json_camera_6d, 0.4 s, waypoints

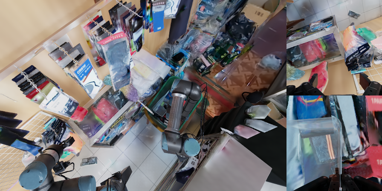R 289 177 1721, -1 35 94, 76 60 -22, 4. L -440 255 789, -21 -7 97, -88 44 -16, 88. Camera 1252, 0 -35 -94
{"right": {"position": [0.289, 0.177, 1.721], "rotation": [0.644, -0.715, 0.272, 0.765, 0.605, -0.222], "gripper": 0.004}, "left": {"position": [-0.440, 0.255, 0.789], "rotation": [0.420, 0.894, 0.157, -0.883, 0.442, -0.159], "gripper": 0.088}}

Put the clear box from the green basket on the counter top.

{"right": {"position": [0.332, 0.068, 1.619], "rotation": [0.697, -0.671, 0.252, 0.717, 0.649, -0.254], "gripper": 0.000}, "left": {"position": [-0.440, 0.255, 0.789], "rotation": [0.420, 0.894, 0.157, -0.883, 0.442, -0.159], "gripper": 0.088}}
